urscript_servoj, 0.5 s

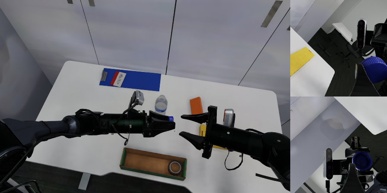R joints 7 79 -43 83 58 13, 277 -83 398, 26 89 -38, -70 -9 -71, 47. L joints -31 99 -45 59 -59 -76, 280 -37 384, 21 -97 -8, -68 -20 70, 30. Camera 17 -16 958, 51 10 -85, 19 -98 0
servoj([0.1184, 1.3798, -0.7499, 1.4561, 1.0176, 0.2245]) # right
rq_move(135) # right
servoj([-0.5374, 1.7231, -0.7901, 1.0232, -1.0356, -1.3290]) # left
rq_move(178) # left

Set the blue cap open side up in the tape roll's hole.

servoj([0.1156, 1.3798, -0.7469, 1.4649, 1.0441, 0.2233]) # right
rq_move(137) # right
rq_move(206) # left
